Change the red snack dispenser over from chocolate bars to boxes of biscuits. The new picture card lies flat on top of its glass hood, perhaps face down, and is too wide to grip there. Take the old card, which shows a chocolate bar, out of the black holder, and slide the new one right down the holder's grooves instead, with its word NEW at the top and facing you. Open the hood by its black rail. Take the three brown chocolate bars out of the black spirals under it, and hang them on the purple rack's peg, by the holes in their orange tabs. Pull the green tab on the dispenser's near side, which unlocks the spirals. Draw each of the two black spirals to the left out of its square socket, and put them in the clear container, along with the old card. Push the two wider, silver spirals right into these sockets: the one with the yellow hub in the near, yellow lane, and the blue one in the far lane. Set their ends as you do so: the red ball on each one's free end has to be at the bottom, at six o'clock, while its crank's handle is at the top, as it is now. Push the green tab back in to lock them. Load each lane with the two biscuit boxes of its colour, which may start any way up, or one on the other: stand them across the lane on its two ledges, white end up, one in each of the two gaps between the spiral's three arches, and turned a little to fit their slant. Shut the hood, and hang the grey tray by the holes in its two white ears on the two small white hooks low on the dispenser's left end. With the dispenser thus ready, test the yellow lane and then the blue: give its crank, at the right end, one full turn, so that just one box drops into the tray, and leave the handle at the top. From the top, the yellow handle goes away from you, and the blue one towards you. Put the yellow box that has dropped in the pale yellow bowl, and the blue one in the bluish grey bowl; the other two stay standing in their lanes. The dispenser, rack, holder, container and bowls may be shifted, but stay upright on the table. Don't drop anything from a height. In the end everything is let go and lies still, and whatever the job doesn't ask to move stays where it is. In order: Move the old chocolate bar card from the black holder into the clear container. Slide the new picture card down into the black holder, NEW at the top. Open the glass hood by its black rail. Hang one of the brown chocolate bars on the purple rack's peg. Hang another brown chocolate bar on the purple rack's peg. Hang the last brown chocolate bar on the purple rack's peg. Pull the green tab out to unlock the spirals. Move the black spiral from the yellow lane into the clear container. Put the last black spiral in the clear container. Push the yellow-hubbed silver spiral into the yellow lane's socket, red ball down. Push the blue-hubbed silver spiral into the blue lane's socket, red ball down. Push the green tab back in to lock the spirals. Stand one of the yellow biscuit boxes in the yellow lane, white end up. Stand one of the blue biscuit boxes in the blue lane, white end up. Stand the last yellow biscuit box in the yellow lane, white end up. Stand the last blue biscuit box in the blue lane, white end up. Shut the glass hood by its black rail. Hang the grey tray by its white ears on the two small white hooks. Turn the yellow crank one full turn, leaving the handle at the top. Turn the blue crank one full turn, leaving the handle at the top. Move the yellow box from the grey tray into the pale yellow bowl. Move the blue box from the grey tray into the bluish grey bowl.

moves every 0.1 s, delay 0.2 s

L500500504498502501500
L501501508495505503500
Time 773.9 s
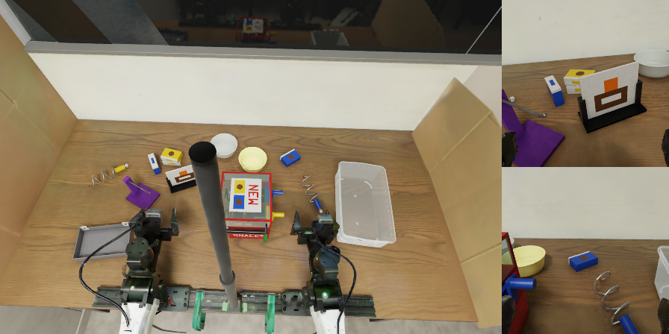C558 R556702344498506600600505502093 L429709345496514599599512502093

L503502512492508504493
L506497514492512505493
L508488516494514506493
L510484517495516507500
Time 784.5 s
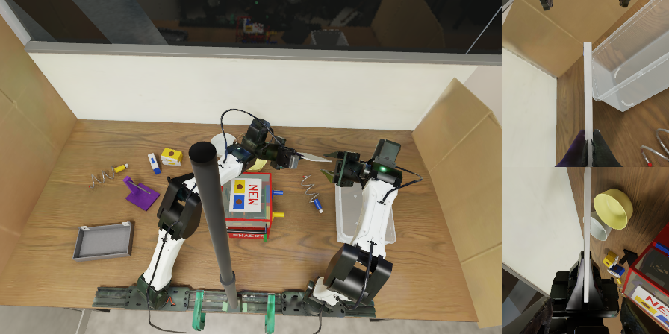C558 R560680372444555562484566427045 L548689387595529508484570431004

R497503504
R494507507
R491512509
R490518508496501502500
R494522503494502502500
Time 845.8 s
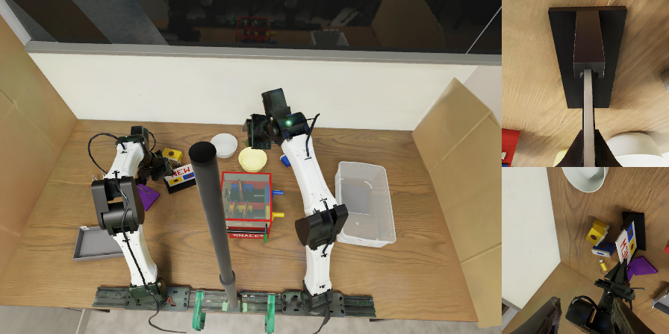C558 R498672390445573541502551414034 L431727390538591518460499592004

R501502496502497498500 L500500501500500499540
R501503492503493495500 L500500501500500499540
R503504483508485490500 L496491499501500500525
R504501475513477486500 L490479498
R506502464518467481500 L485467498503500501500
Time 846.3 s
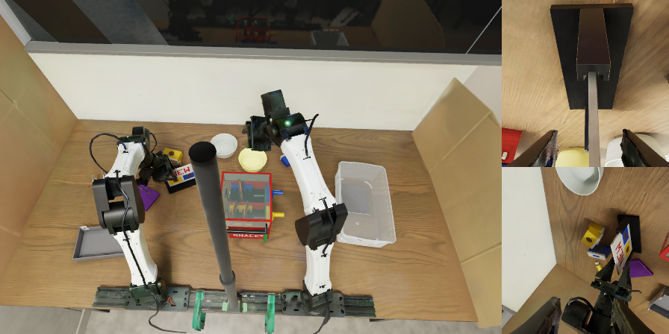C558 R498677388447576537511550414034 L432728388540590514460503592044

R507497457523460477500 L481457501506500502500
R506495452527454475500 L478454502508500503500
R505496451529450473500 L478455500508501503500
R507499451529449471500 L483464502508501503500
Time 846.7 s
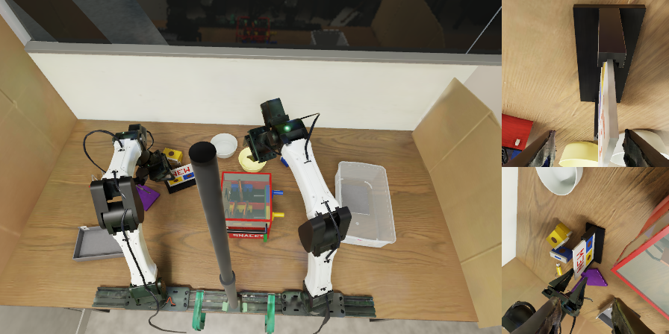C558 R501681379451582531545554429034 L429721387541590512460507591044

R509501453529448470500 L487472504509501503500
R510503454529448469500 L491479503507501503500
R512503455528448469500 L492481502507501503500
R513504455528448469500 L492481503507501503500
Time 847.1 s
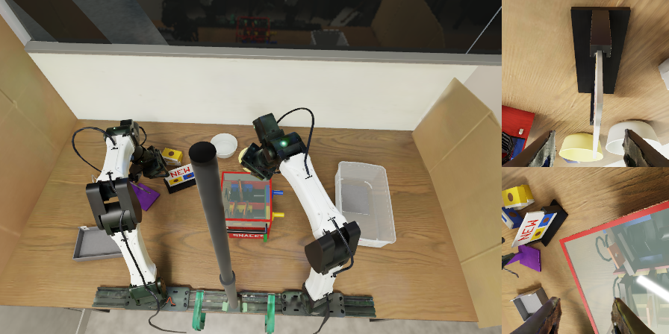C558 R503685364461588528585546474034 L427717387542590513460506592044

R513505457528449469500 L492482502507500503500
R513507458528449469500 L493482502506500503500
R513507461528450470500 L495486501504500502500
R514509462527451469500 L497493501
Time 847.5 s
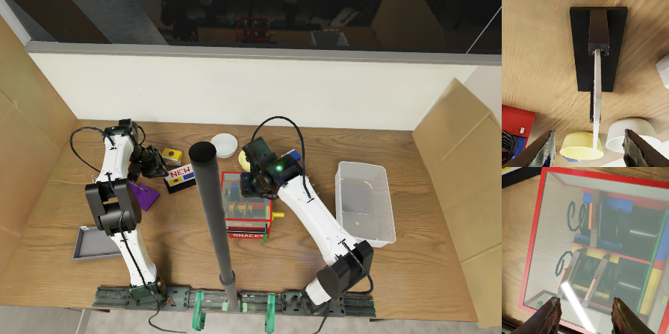C558 R505688350474591531594517530034 L426714387541590515460502592044

R514511463527451469500 L498500500
R513513464527452470500 L498503499
R513515466526454470500 L499503499
R513513471524460473500 L499503499
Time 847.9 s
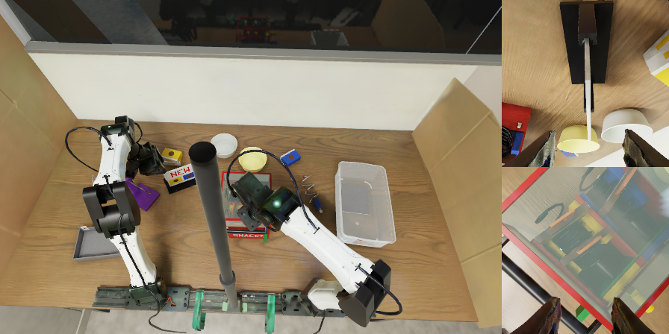C558 R506694336482590541565480573034 L426712388540590518461499592044

R512512477522465476500 L499502499
R509508485518473482500 L499502499
R507505489515479486500 L500502500
R505504494512484490500 L500502500
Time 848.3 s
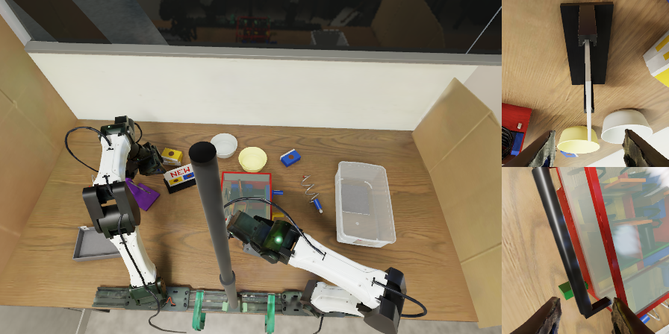C558 R507700325486585551524453585034 L425712387540590518461499592044

R504506496510487492500
R502508503507491495500
R500511508505494497500
R501506507503496498500
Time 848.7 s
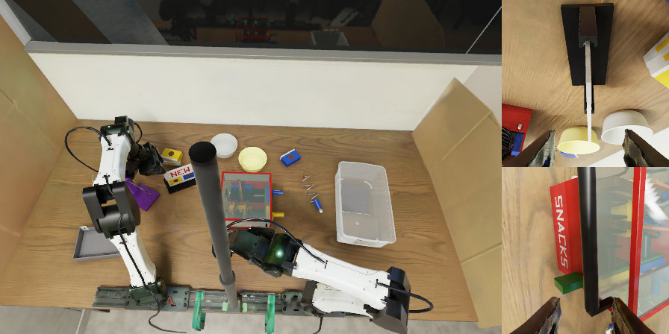C558 R508703324487582556508445583034 L425712387540590518461499592044

R503502503502497498500
R502498501502498499500
R501498501
R501498501
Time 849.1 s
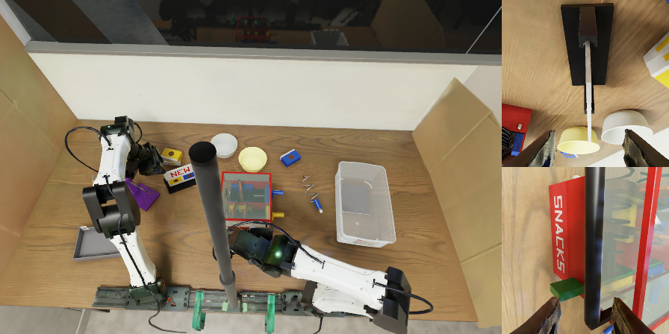C558 R507705325486581557505443582034 L425712387540590518461499592044

R501498501
R501498500
R501497500
R500498500
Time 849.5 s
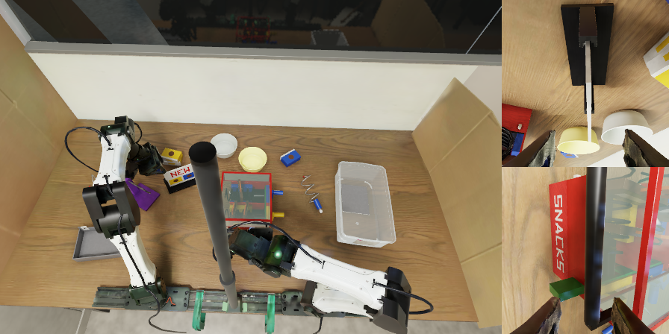C558 R507706325487581557504443582034 L425712387540590518461499592044

hold
hold
hold
R499504503
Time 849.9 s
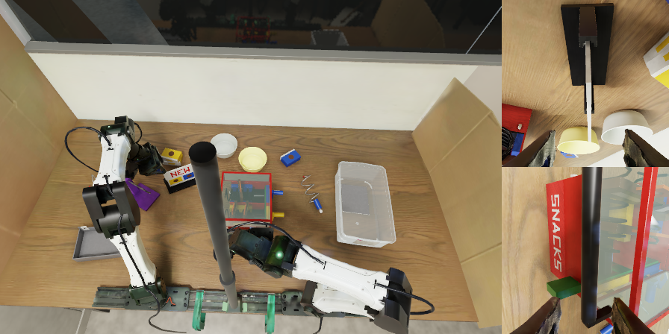C558 R508705325486580558504442581034 L425712387540590518461499592044

R498509506
R499512507
R500513507
R499512505498499498500
R498510503498499498500
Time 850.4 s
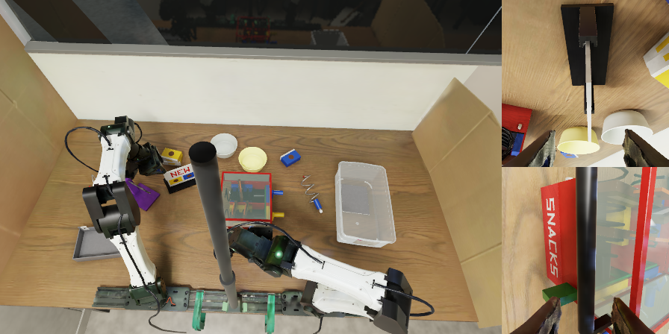C558 R507707328485579560506440580034 L425712387540590518461499592044

R498511502497498498500
R498511502497499499500
R498513502497499498500
R497512502497499499500
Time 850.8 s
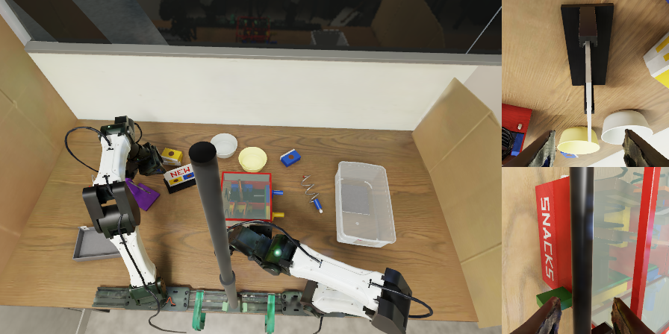C558 R507709330486579560505440580034 L425712387540590518461499592044

R498510500497499499500
R499507499497499499500
R498506498497499499500
R498505498497499499500
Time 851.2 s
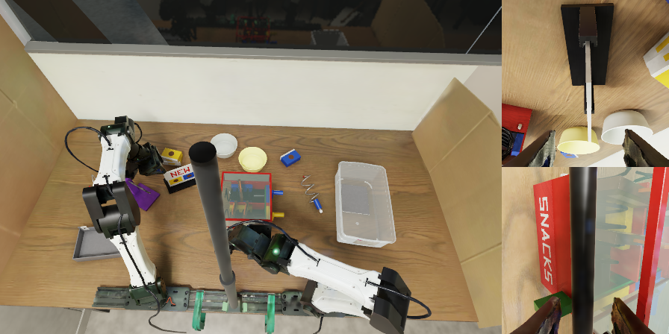C558 R507710330486579560504440580034 L425712387540590518461499592044

R498505498497499499500
R498505498497499500500
R499504498
R499502499
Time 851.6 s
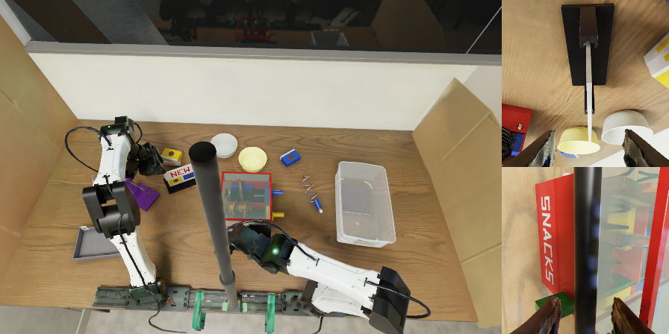C558 R506711330486579559504441580034 L425712387540590518461499592044

hold
hold
R500500500500500500465
R500500500500500500465
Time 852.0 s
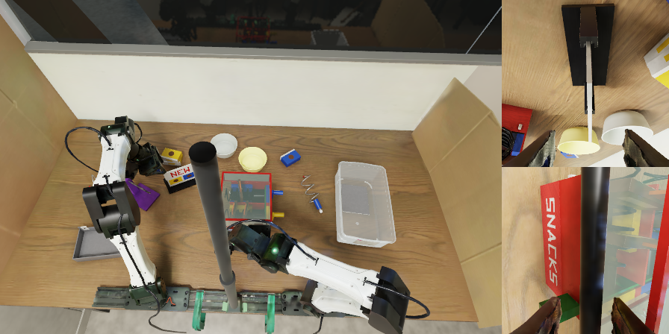C558 R506711330486580558504441581024 L425712387540590518461499592044

R500502498499500499486
R500501498499500499486
R500501499499500499486
R500494502
R501487504500500499490
R499478507502500500490
